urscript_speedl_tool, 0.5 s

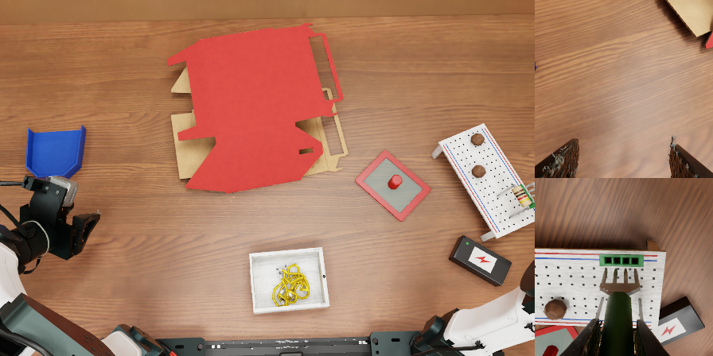R 500 744 256, 2 100 5, 40 4 -91, 17. L -338 797 214, 33 74 59, 92 -9 -39, 55. Camera 910, 0 94 33, 100 0 0

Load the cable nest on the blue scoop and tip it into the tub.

speedl(in_tool([0.000, -0.001, 0.000, 0.00, 0.00, 0.00]), a=5) # right
rq_move(255) # right
speedl(in_tool([0.049, 0.061, 0.000, -0.28, -0.12, 0.30]), a=5) # left
rq_move(92) # left
